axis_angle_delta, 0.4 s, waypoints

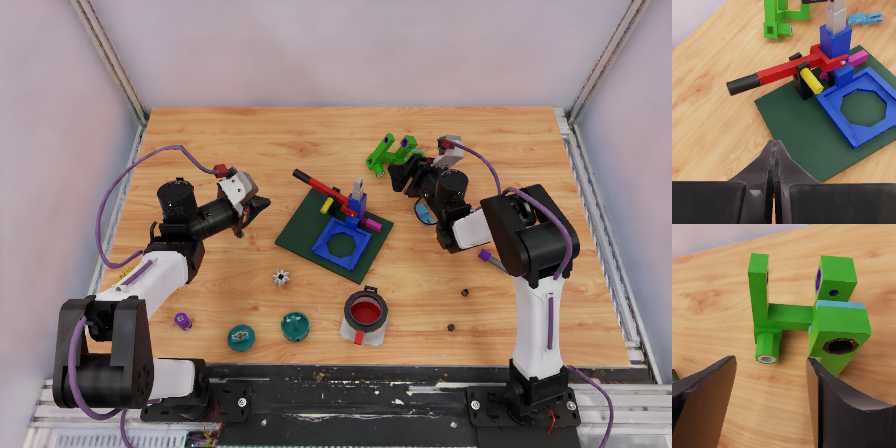R 510 -108 76, 92 37 -13, 29 -85 -43, 54. L 353 183 171, 61 -77 -20, -79 -57 -20, 0. Camera -172 22 954, 52 2 -86, 1 -100 -2

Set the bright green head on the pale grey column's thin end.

right position: 3.8 2.2 0.9; rotation: 0.54 -0.66 -0.52 9.4; gripper: 5.5
left position: -2.7 1.2 3.6; rotation: -0.64 0.75 0.17 33.5
